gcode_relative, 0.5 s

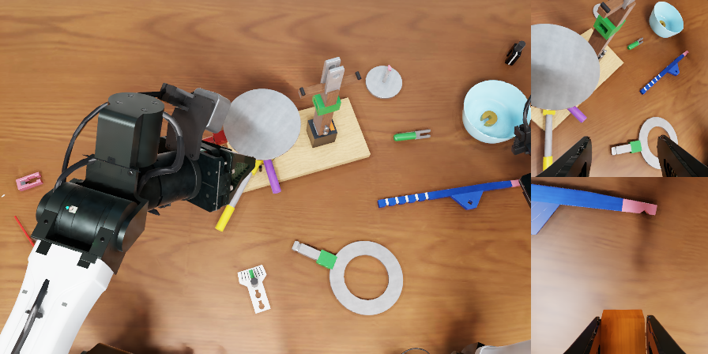R 280 -400 105, 6 -17 -98, 30 -94 18, 24. L 281 75 265, 44 -65 -62, -49 -75 45, 39. Camera 35 35 898, 33 1 -94, 1 -100 0

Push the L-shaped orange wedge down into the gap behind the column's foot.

T1 G91 G1 X52.3 Y92.8 Z101.4 A12.4 B-32.2 C-20.3 S0.0
T2 G91 G1 X18.6 Y-4.1 Z90.3 A-20.5 B27.3 C23.8 S39.4
